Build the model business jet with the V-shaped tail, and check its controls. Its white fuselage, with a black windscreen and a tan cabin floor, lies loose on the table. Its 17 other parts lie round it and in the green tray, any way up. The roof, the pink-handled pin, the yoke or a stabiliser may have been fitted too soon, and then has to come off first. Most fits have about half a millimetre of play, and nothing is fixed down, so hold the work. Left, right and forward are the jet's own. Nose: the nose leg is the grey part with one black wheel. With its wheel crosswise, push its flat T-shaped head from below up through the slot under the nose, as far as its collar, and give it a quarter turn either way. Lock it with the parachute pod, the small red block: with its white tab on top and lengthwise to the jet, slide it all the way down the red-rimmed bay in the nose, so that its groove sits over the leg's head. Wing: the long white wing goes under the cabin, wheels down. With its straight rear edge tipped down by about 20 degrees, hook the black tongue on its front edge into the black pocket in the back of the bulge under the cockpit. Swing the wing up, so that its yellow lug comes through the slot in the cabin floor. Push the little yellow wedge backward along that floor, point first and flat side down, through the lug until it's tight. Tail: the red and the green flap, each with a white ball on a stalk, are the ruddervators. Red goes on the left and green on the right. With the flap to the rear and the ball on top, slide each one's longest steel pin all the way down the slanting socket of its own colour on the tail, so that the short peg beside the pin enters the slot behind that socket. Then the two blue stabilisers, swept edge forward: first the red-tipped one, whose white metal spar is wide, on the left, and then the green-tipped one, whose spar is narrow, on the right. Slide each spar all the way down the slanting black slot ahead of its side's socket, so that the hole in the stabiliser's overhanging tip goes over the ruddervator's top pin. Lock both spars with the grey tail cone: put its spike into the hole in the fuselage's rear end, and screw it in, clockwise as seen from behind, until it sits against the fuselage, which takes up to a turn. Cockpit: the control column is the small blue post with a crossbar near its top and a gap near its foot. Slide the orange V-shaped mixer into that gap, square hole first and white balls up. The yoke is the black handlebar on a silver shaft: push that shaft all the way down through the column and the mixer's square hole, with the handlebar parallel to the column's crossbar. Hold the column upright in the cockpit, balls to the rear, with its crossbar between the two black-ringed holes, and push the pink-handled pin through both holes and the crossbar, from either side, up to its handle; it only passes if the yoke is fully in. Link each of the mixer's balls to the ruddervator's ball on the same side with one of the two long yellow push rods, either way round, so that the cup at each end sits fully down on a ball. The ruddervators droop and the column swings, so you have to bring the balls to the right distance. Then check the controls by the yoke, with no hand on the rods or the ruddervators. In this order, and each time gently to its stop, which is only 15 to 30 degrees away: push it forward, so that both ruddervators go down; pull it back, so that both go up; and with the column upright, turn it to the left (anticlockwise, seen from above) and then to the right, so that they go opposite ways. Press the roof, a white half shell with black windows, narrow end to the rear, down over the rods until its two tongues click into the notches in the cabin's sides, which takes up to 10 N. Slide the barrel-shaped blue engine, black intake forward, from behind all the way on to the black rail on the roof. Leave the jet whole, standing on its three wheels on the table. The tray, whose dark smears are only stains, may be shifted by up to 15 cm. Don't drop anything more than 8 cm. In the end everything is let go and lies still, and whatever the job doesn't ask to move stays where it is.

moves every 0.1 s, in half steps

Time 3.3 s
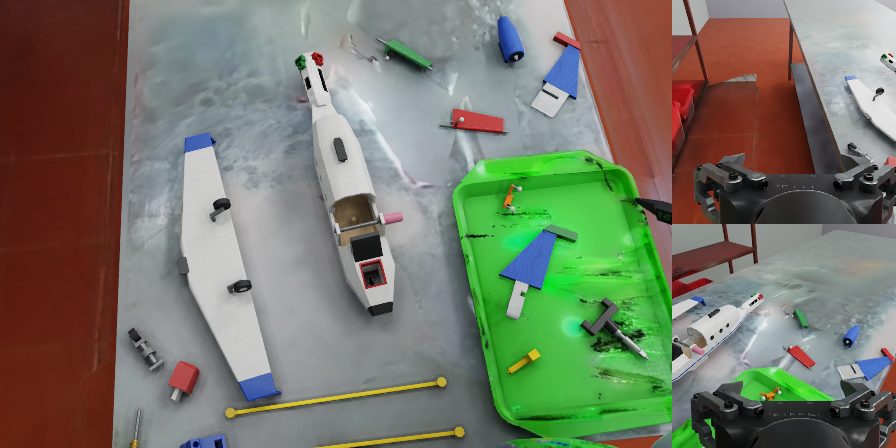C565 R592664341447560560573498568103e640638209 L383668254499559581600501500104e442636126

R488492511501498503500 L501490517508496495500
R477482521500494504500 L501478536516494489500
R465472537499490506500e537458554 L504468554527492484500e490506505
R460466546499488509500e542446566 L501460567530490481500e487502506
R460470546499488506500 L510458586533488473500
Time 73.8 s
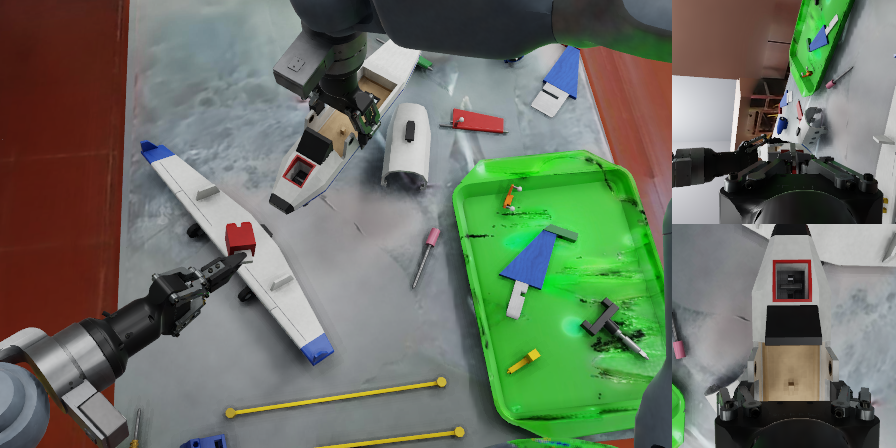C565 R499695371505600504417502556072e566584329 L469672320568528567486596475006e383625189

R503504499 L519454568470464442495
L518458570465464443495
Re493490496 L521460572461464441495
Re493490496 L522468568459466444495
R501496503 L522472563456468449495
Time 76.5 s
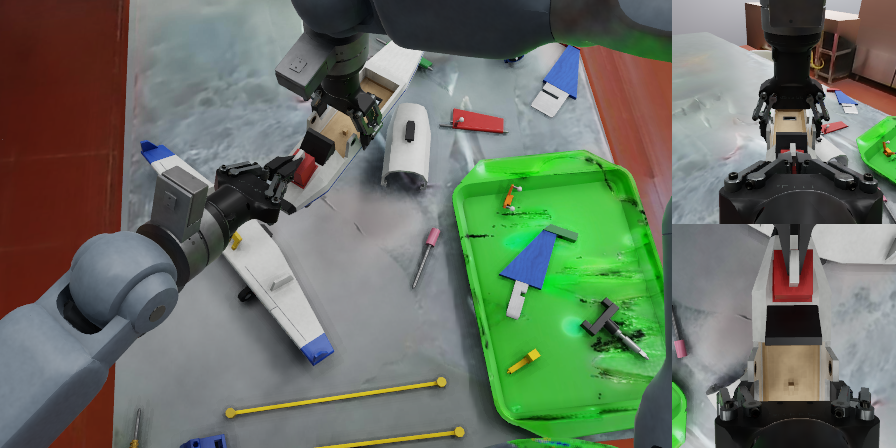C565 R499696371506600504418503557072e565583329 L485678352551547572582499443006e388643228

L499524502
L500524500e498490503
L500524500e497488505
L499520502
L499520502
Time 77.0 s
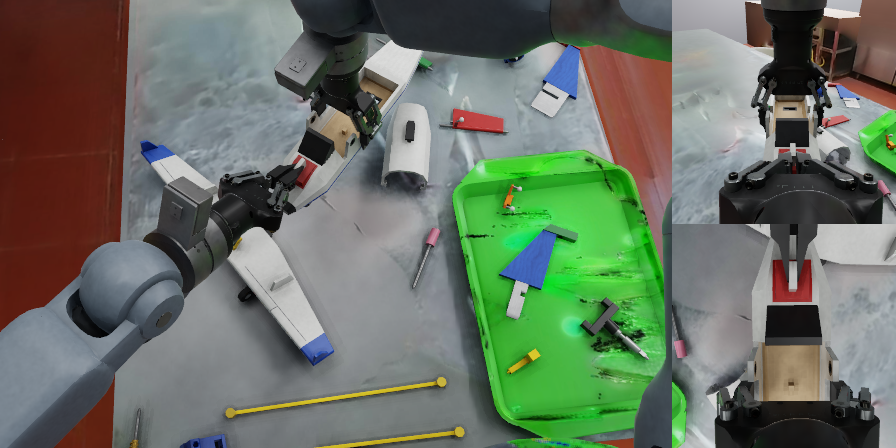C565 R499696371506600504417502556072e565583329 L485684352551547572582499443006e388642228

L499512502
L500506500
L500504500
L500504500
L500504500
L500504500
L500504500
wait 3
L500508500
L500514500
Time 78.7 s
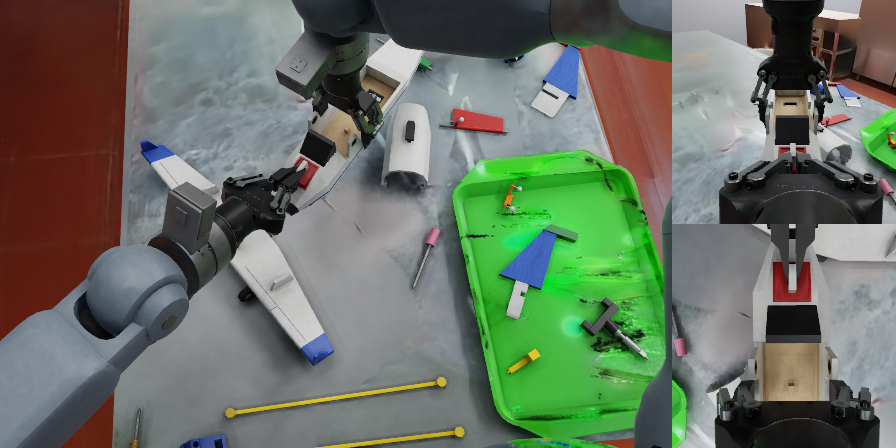C565 R500696372506600504418503557072e565583329 L485686352551546572582499443006e389644228

R495498497 L498510496
R495498497 L498510496
R495498497 L498510496
R495498497 L498508496
R495498497 L498508496
R495498497 L498508496
R495498497 L499508497
R495498497 L499508497
R495498497 L498508496
R495498497 L498508496
R495498497 L498508496509500494495
R495498497 L496508495517498487495
R495500497 L498512496508498495495
L502508501497500505495
L505504503494502510495
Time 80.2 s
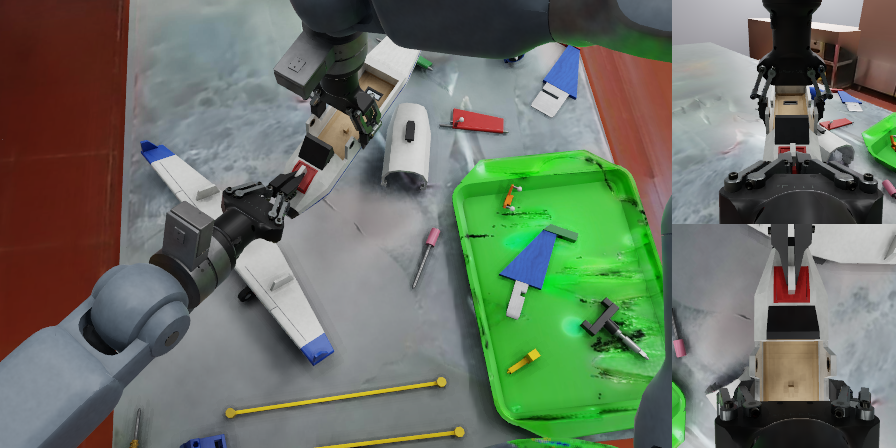C565 R499696372506600504417502556072e565583329 L485689352552541575582501443006e389646226

L505506503492502509495
L503508502496500502495
R499500497 L500510500500500496495
R499500494 L499510497504500490495
R498500496 L496508495507500488495
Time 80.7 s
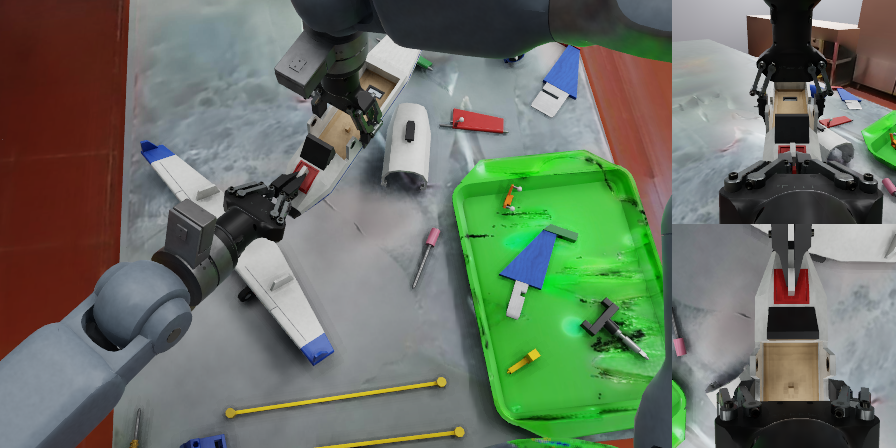C565 R499696372506600504418503557072e565583329 L485690352553540575582499443006e389646226

R498500496 L497506498504500493495
L498502499498500499495
L502498501495500504495
L502498501496500507495
hold
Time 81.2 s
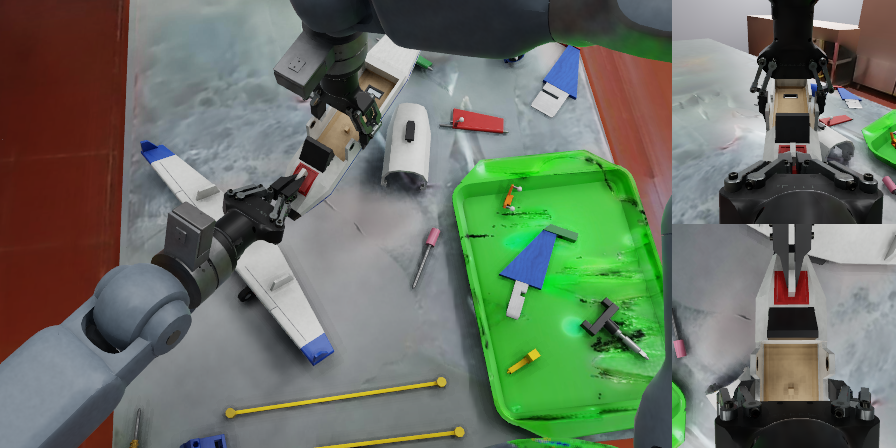C565 R499696371506600504417503556072e565583329 L485691352552541575582499443006e389646226

hold
hold
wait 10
L500488500
L499480497
L496470495
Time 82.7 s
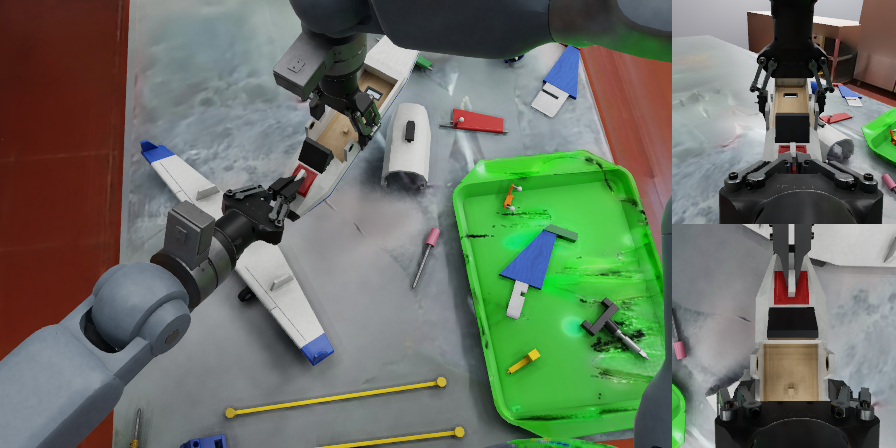C565 R498696371505600503417502556072e565583329 L484691351552543574582499443006e389645226

R502500504 L497462498
R507502507 L498458499
R510504506 L498456499
R507504504 L498462499
R507504504 L497466501
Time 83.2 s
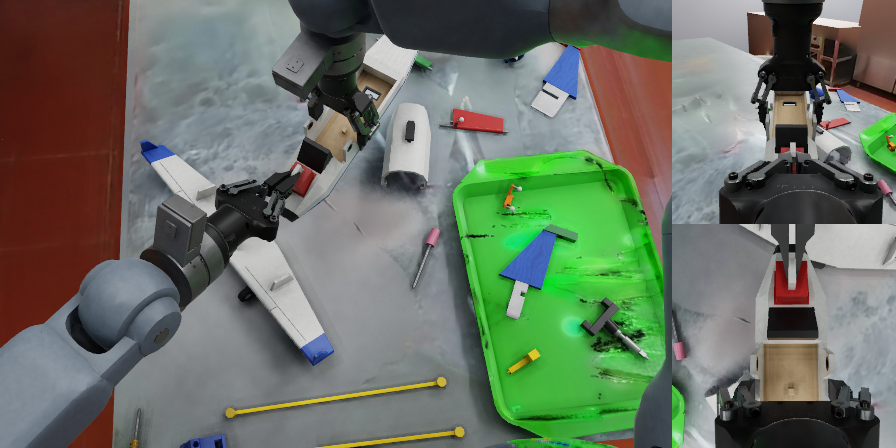C565 R498695371505600504417502556072e565583329 L484685350552543574582499443006e387643224

R507504504 L497472501
R507504504 L498476499505500496495
R507504504 L498480499
R505502503 L499486502
R505502503 L499488502
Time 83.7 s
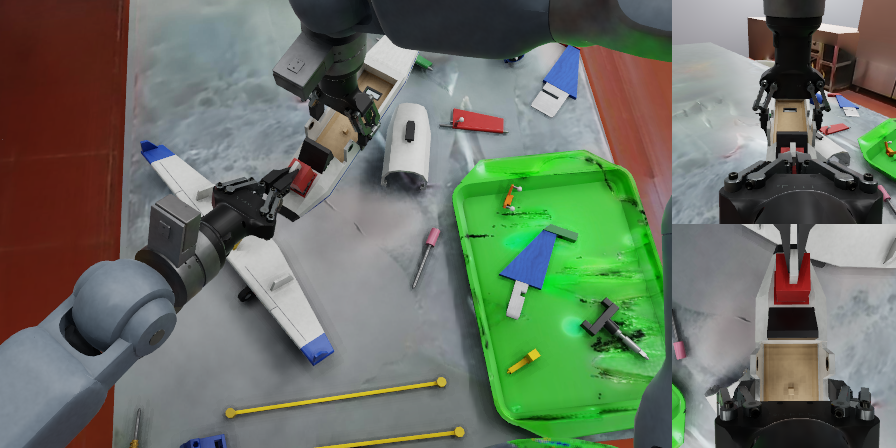C565 R499696371505600504417502556072e565583329 L483682350552541575582499443006e387643223

R503502502 L499490502
L499490502
L499490502
L499490502
L500494500
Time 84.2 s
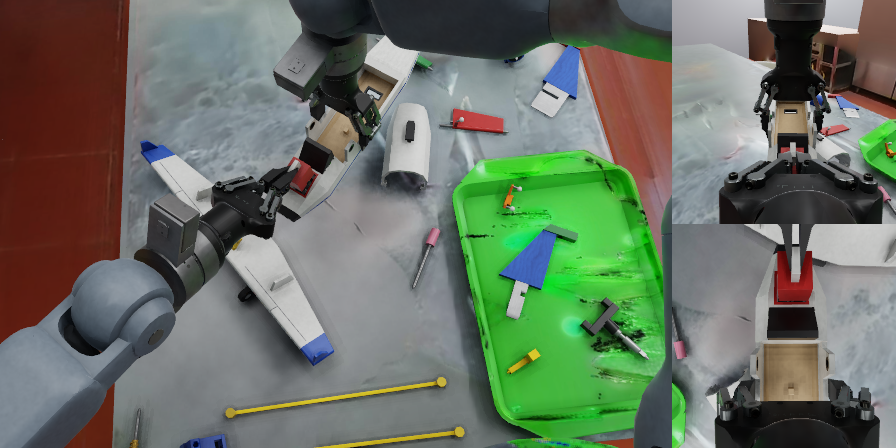C565 R499696371506600504417503556072e565583329 L483682350552541575582499443006e387643223

L500494500
hold
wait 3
L503504499
L504512500
L506520501
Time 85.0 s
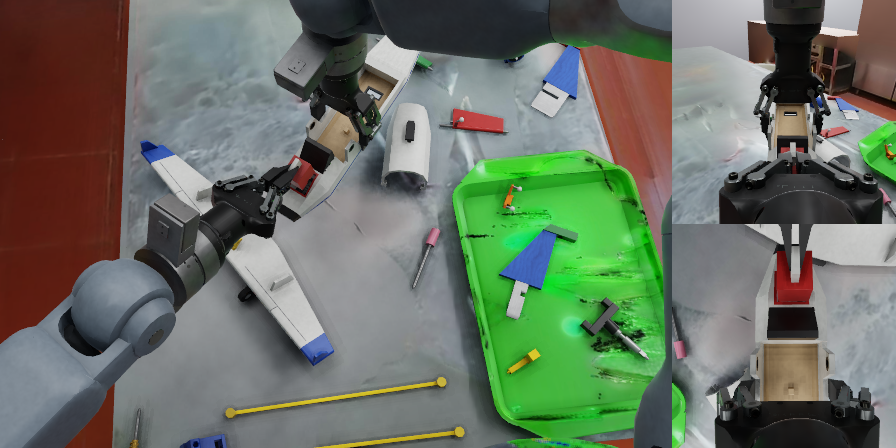C565 R499696371506600504417503556072e565583329 L484682351553540575582499443006e387643223

L506528501
L503530502
L502532504
L502530504
L502528504
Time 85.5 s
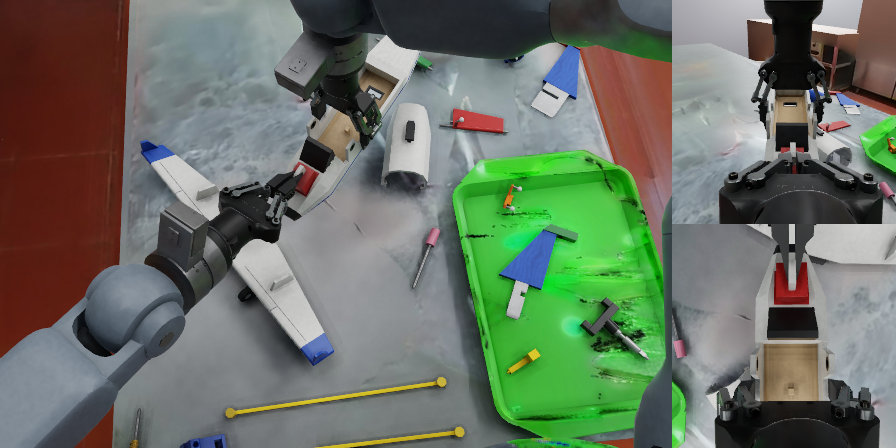C565 R499696371506600504418502556072e565583329 L485687351553540575582499443006e388645224

L503528502
L503528502
L502518501
L502510501
L500506500
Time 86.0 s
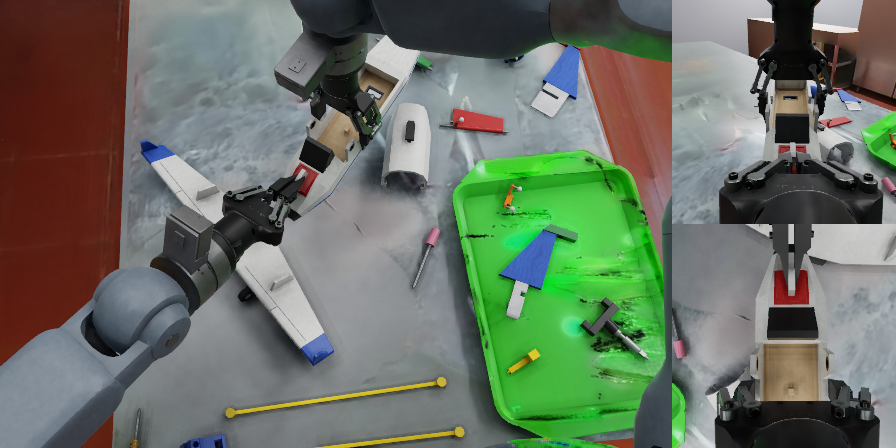C565 R499696371506600504417502556072e565583329 L485691352553540575582499443006e389646225

L500506500
L500506500
L500506500
L500506500
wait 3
L500508500
L502512501
L501516503
L501518503497498501495
R497498498 L499514502
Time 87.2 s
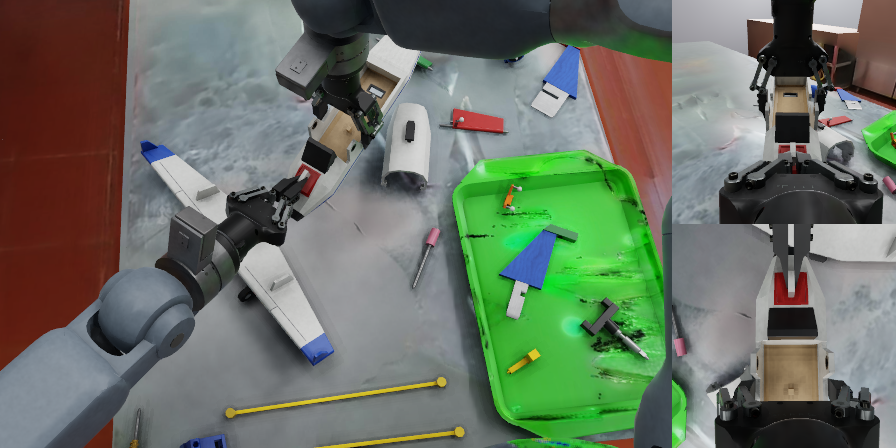C565 R500696372506600504418503557072e565583329 L486692353553540575582499443006e389648226

R495498497 L497510501
R495498497 L496510500
R495498497 L497510501
R495498497 L498508499
R495498497 L497508498
R495498497 L497508498
R495498497 L498508499
R495498497 L498508499
R495498497 L497508498
R495498497 L497508498
R495498497 L498508499
R495498497 L498508499
R495498497 L497508498505498496495
R495498497 L497510498514498490495
R495498497 L501512498507498497495
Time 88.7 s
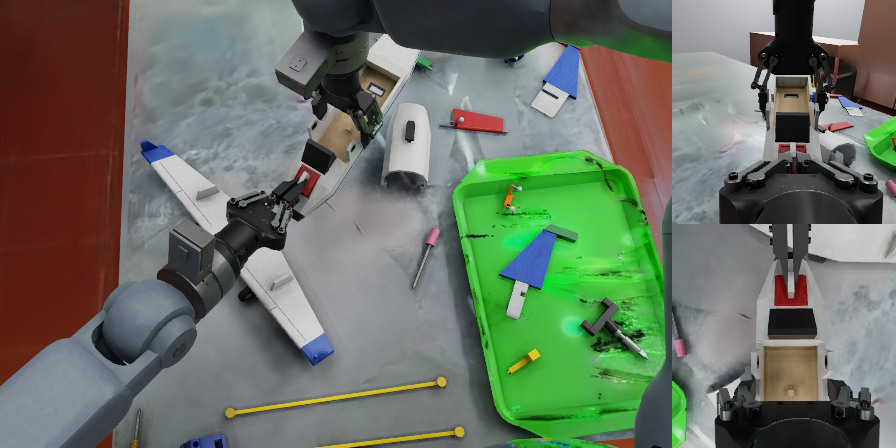C565 R499696371506600504418503557072e565583329 L486694353553534578583499444006e390649225

L503510502496498507495
L506506506492500509495
L506506506490500508495
R498500496 L503506502496500502495
R496500495 L502506501502500497495
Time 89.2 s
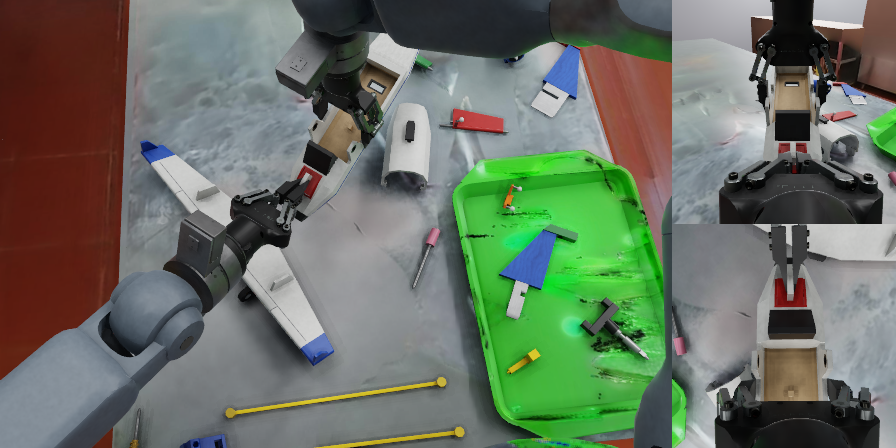C565 R500696372506600504418503557072e565583329 L486696353551539576583500444006e390649227

R496500495 L498506499506502490495
R496500495 L497506498507502488495
R496500495 L497504501503500495495
Le505510496
L503496502498500503495e504506500
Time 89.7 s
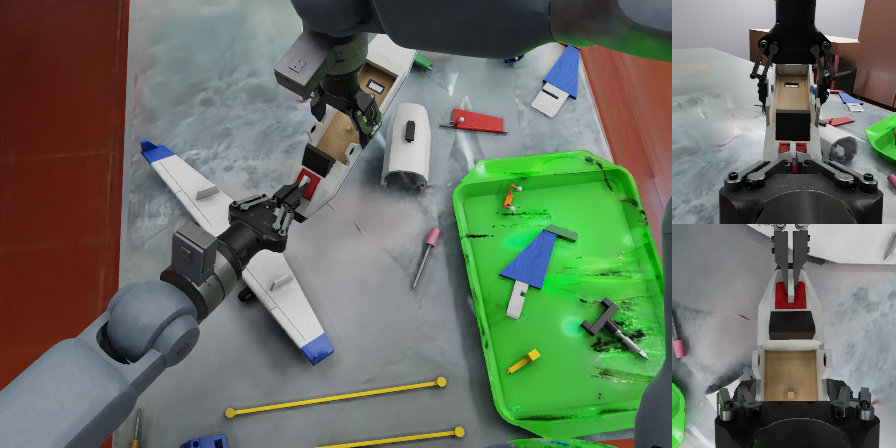C565 R499696371506600504418502557072e565583329 L486697353553535577583498444006e391651225

L503496502495500504495
L503496502
L503496502
L503496502
L503496502
L503496502
L503496502
L503496502
L503496502
L503496502
L502496501
L502496501
L503496502
L503496502
L501486498
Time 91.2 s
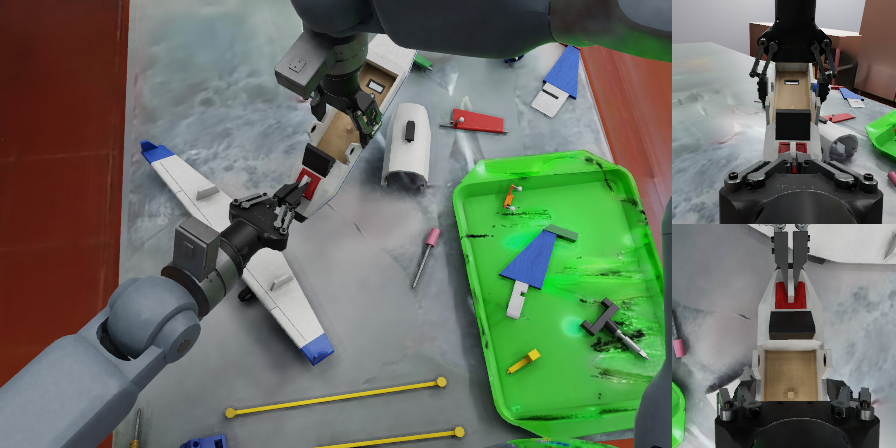C565 R499696371506600504417502556072e565583329 L486697353553538576583498444006e391651225

L499478497
L499468497
R502500504 L500460500
R506502506 L501464503
R506502506 L504472505
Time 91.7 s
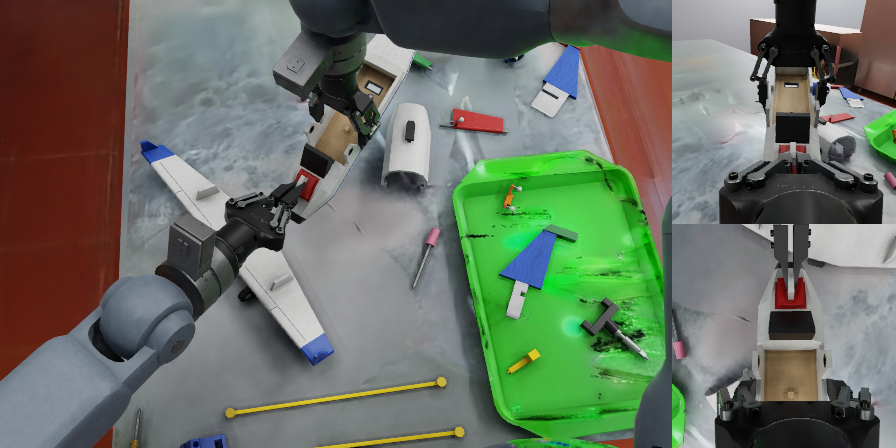C565 R499695371505600504417502556072e565583329 L485695352552539576583498444006e390649224

R505502503 L504478505
R503502502 L504480505
R503502502 L504480505
R503502502 L504480505
R503502502 L504480505
L502484504
L503488502
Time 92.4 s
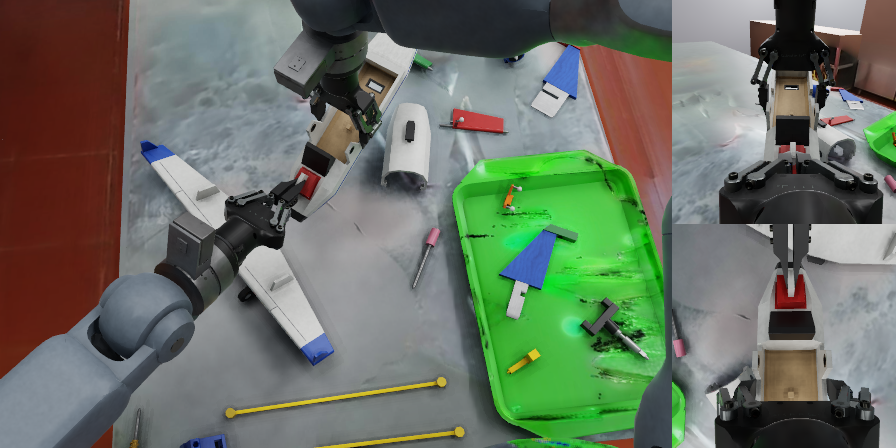C565 R499695372506600504417502556072e565583329 L485694352552539576583498444006e390649224

L503490502
L503490502
L503490502
L503490502
L503492502
L502492501
L502494501
L502494501
L502494501
L502494501
L502494501
L502494501
L502494501
L502494501
L502494501
L498486499
L496480495
L494474494
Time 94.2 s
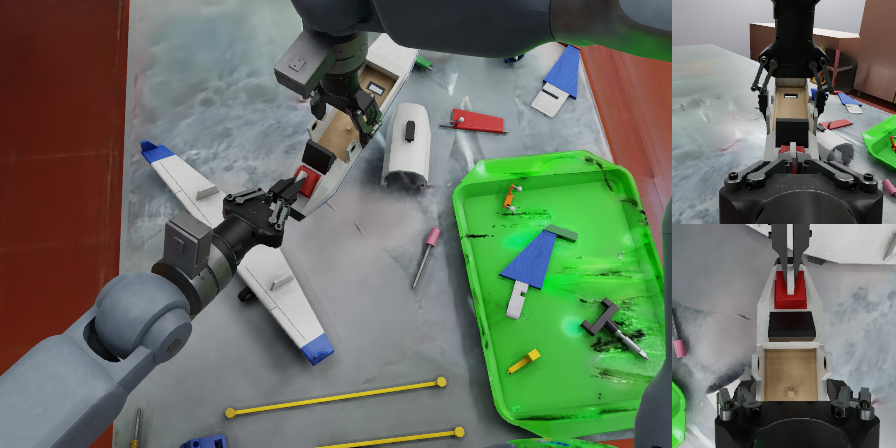C565 R499696371506600504418502557072e565583329 L485691352553538576583498444006e389648224

L493478493
L493482493
R502500504 L491486492
R506500506 L493490493
R506500509 L494494494499502502495
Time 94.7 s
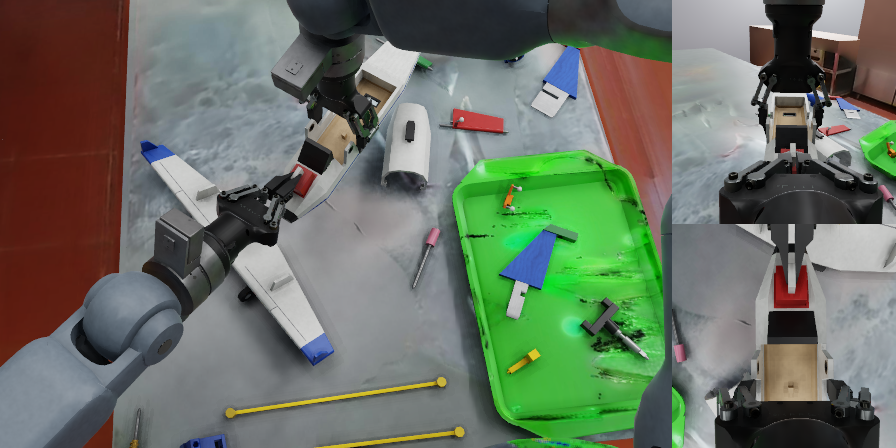C565 R498696370505600503417503556072e564583329 L484686350553538576583498444006e388646222

R508500510 L495498497
R507498511 L495502497
R507500511 L497504498
R507500511 L497504498
R507500511 L497504498
R507498511 L497504498
R507498511 L495504497
R507498511 L497504498
R507500511 L497504498
R507500511 L497504498
R507498511 L497504498
R507498511 L497504498
R507498511 L497504498
R505498508 L497504498
R502498504500500500490 L498502499
R502500501 L498500499
R500500500
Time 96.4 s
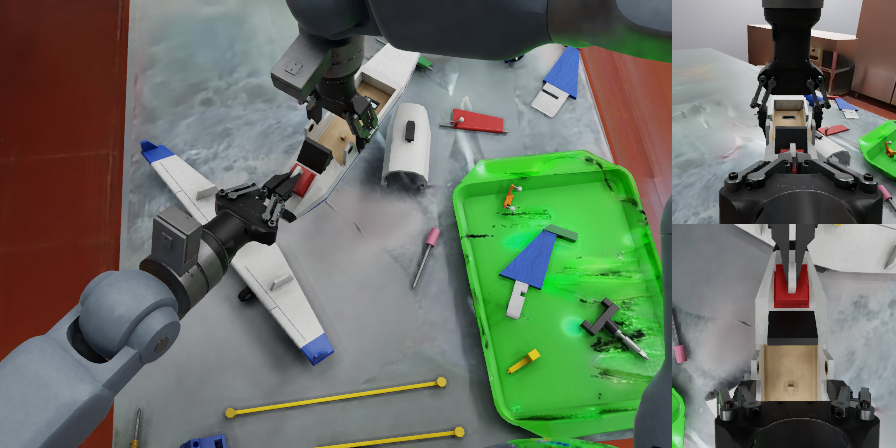C565 R498696369505600503417503556072e564583329 L484685350553538576582498443006e388646222

hold
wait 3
L501504503497500501495
L502506508495498504495
L502512508
L501516503
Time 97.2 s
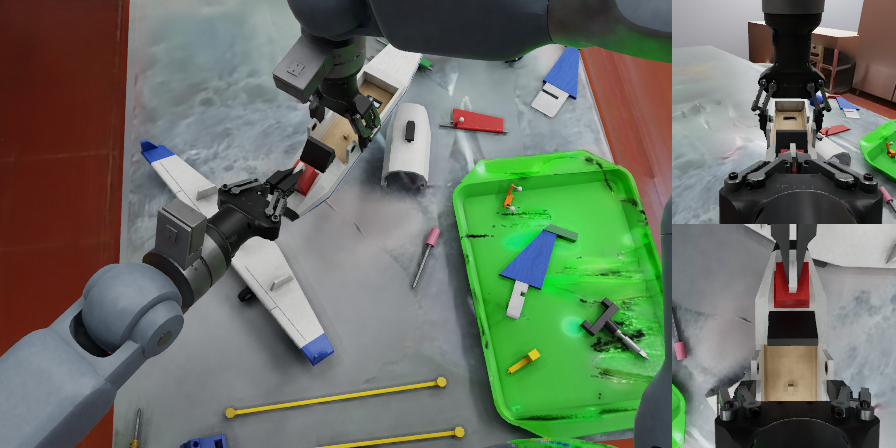C565 R499696370506600504417503556072e564583329 L485684351553539575582499443006e388646224

R494496494 L497526501
R494496494 L497530501
R494496494 L498534499
R493496493 L497534498
R493496493 L497530498
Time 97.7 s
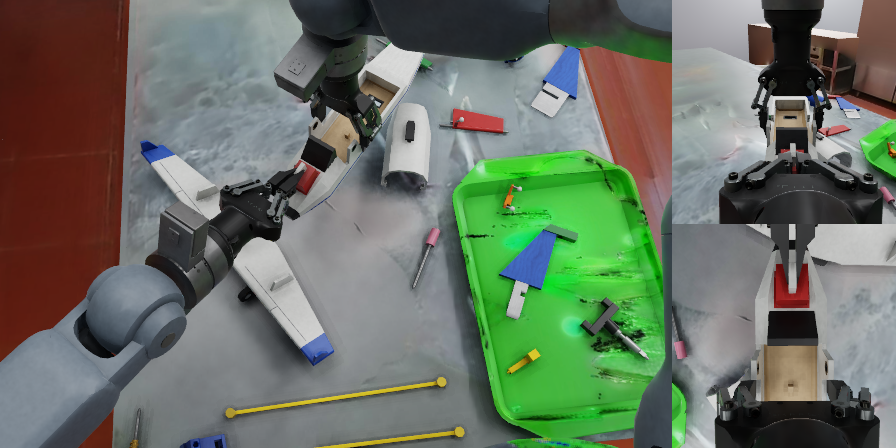C565 R499696371506600504417503556072e565583329 L485686352553538576582499443006e389646224

R493496493 L497528498494500501495
R493496493 L495528497494500501495
R493496493 L495526497494498501495
R493496493 L495526497494498501495
R493496493 L497524498
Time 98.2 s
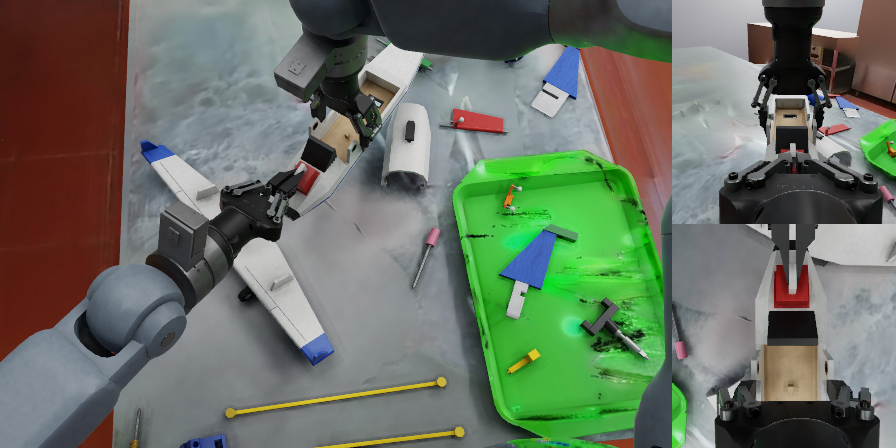C565 R499696370506600504417503556072e565583329 L485686352553539575582499443006e389646224

R492496495 L497524498
R493496496 L497524498
R493496496 L494524499
R493496496 L494524499
R493496496 L496524500
R493496496 L496522500
R493496496 L494522499
R493496496 L495524497
R493496496 L495516497
R493496496 L494508499499500502495
R493496496 L494504499
R495498497 L496502500500500500495
R497500498 L498504499500500500514
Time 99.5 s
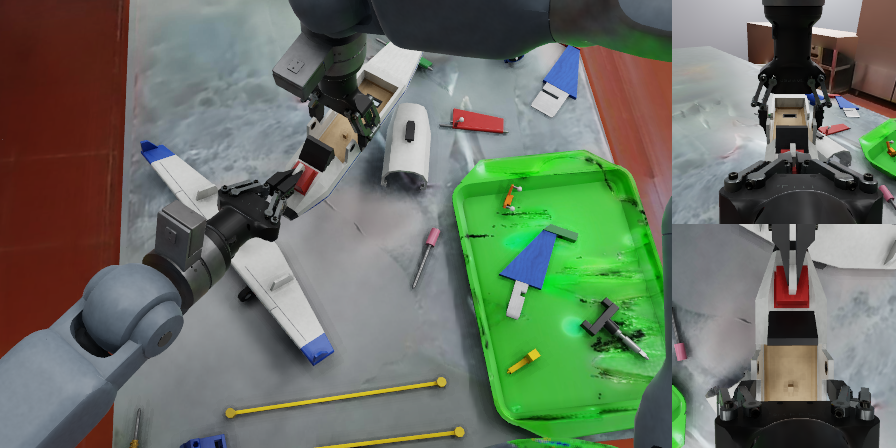C565 R498695370505600503417502556072e565583329 L484685351553538576582499443006e388646224

R498502496 L498506499498500499507
L498512499
R507502507 L497520498
R508502510 L497520498
R508502510 L495520497
R508502510 L495520497
R508502510 L495520497
R508502510 L495520497
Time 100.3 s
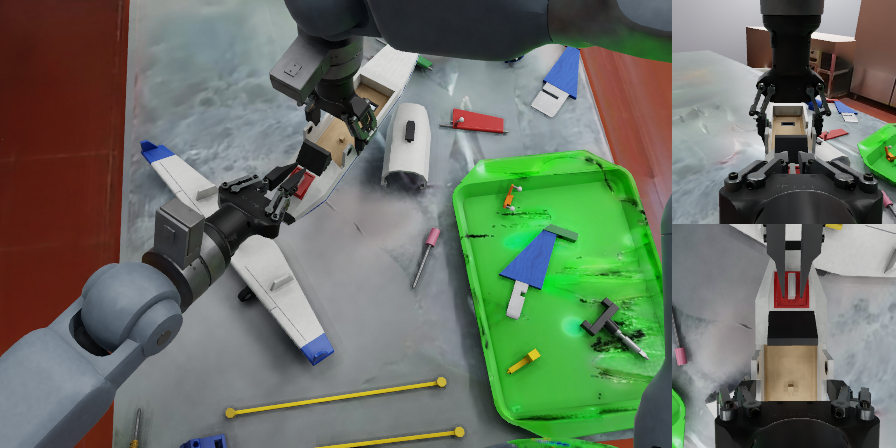C565 R497696369505600502417503555072e564583329 L485684352554537576582499443012e388646224

R506502509 L495520497
R503500507 L498518496
R502500504 L499514497
R502500504 L498508499
R502500504 L498506499
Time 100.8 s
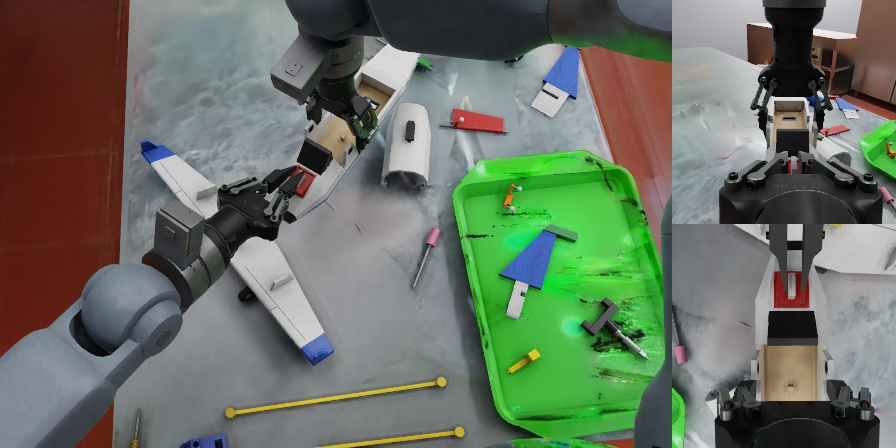C565 R498696369505600503417503555072e564583329 L484685352553539575582498443012e388646223

R502500504 L500506500
R502500504 L501506498
R502500504 L501506498
L501506498
L501506498
L501506498
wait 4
L486492484
L475484468
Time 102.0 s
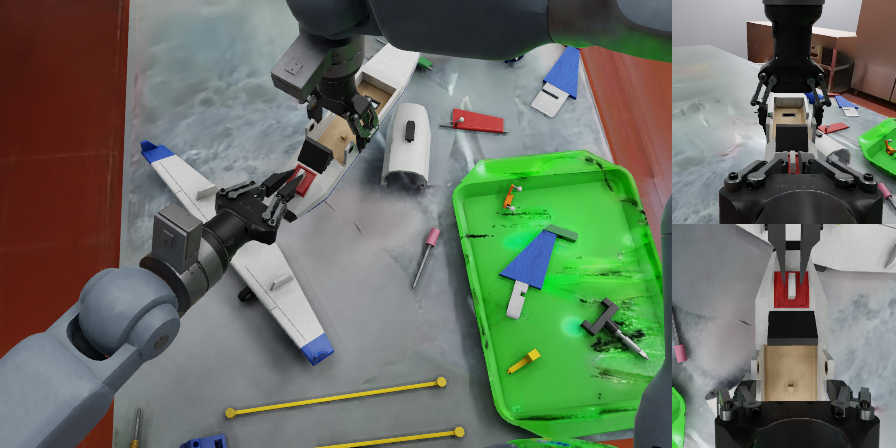C565 R498696370505600503417503556072e564583329 L483686349553539575582498443012e388645222

L438504471491506511500
L410526482480514521500
L379544512474516531500
L374556525471518531500
L374558532471516531505
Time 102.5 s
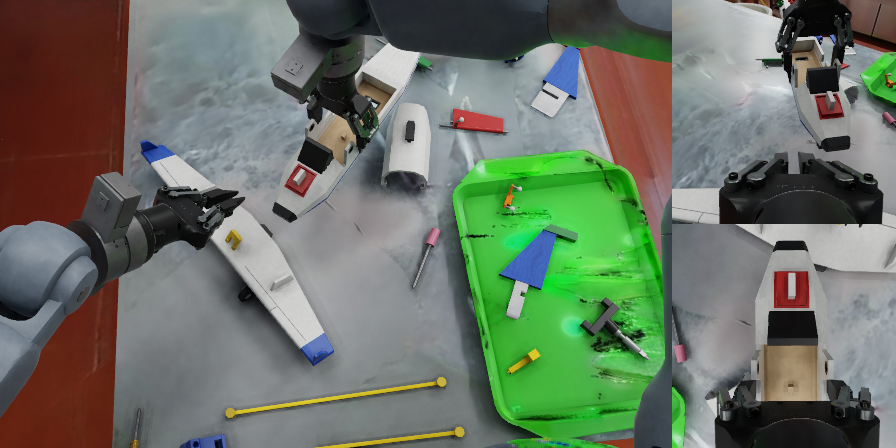C565 R498696370505600503417503556072e564583329 L460696346552565555572501430013e385634223

L371562530470516533505
L394550526474514526505
L410538524480508521500
L438526516486506515500
L459514512492504509500
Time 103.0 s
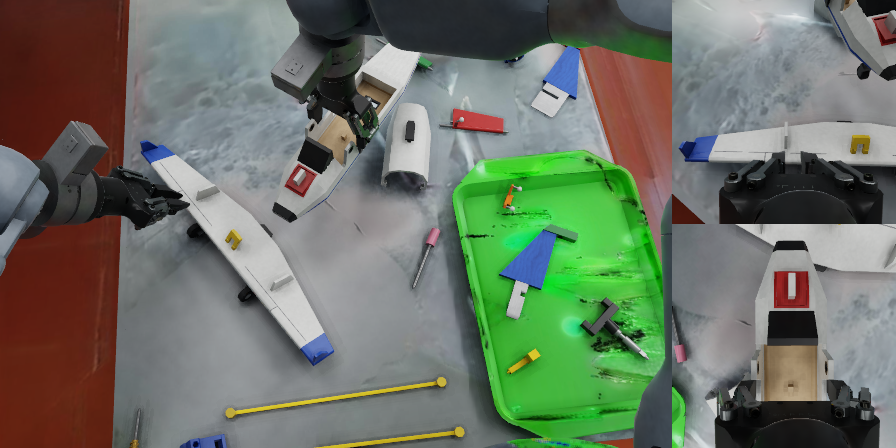C565 R498696370505600503417503556072e564583329 L438708350543584535563500422018e387627237

L480504506
L491498504e499486502
L499496502e499488502
L498494503
L501496503
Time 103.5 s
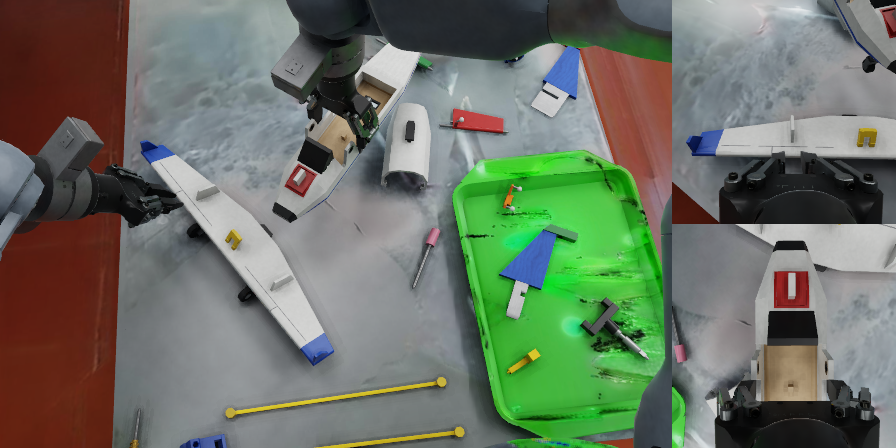C565 R498696370505600503417503556072e564583329 L437708351542584534563500422018e388626239

L502496501
L502496501
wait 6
L515510514
L531522526
L543536529
L537540528
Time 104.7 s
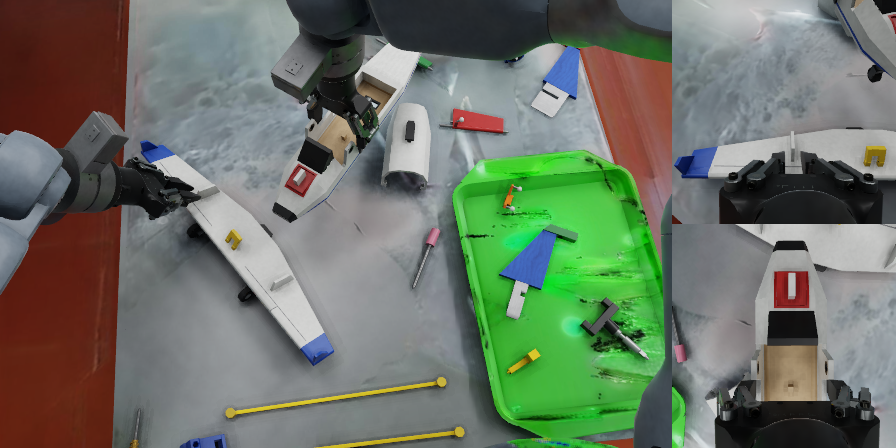C565 R498696370505600503417503556072e564583329 L443712356542584535563501422018e390628244

L523534519
L513526513
L503514507e504490509
L502506501e501486506
L497500501502502501482
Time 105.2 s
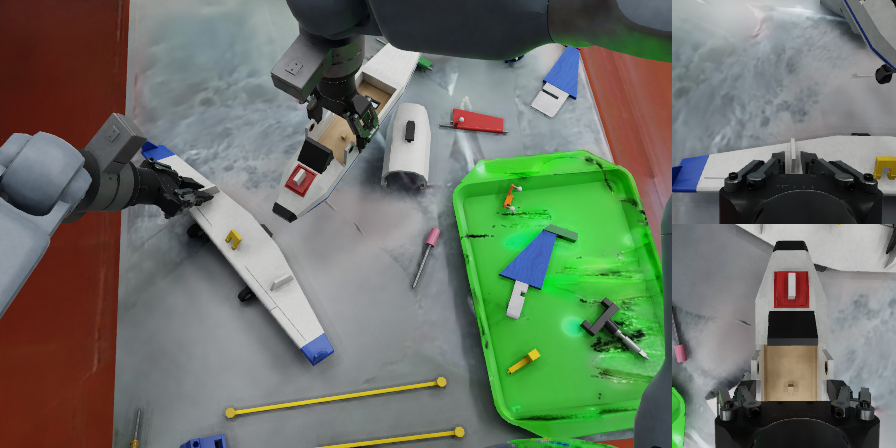C565 R498696370505600503417503556072e564583329 L446716358543584535563501422014e392628248

L499500502502500501482
L498504499500500500490
hold
hold
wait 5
R507496497503486502490
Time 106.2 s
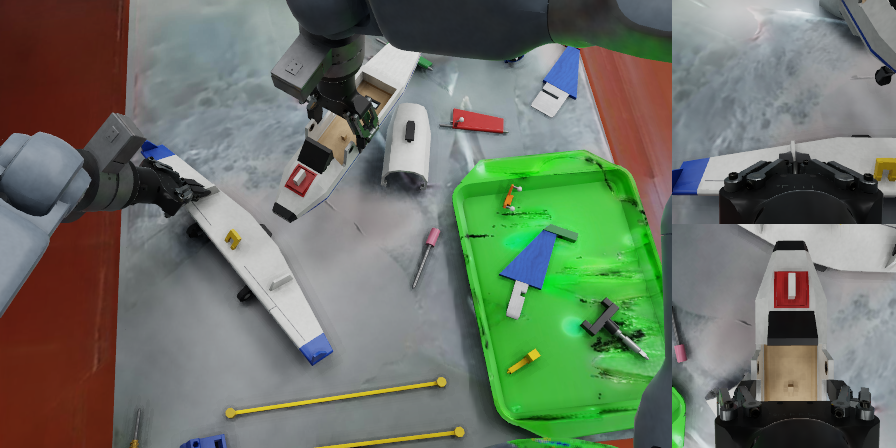C565 R498696370505600504416502554072e566582328 L446716358543583535562501422004e392628248

R513492494506472506490
R520486487508456510490
R520482482511446512490
R530476474517436511490 Le500478507
R536472468521430511490 Le500474507
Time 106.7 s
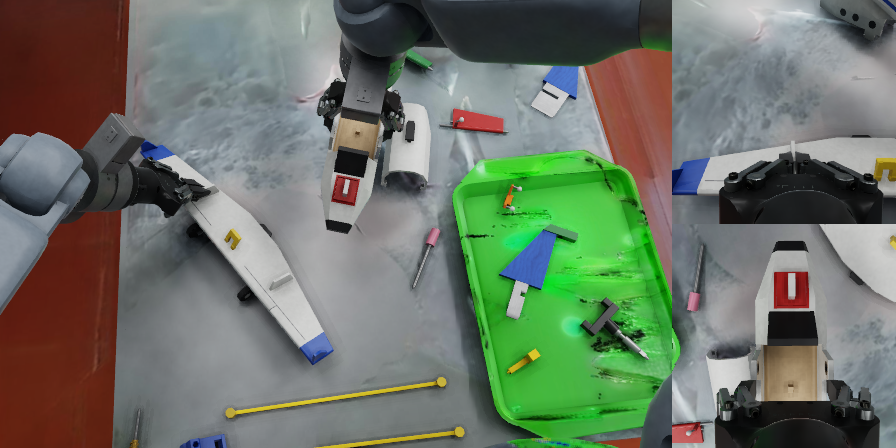C565 R505692369492598516401490511072e582577324 L446716358543583535563501422004e392627248

R538472465520434510490
R535476466519440507490
R533474466523438505490
R535470466527434502490
R534468464529432499490 Le501480506
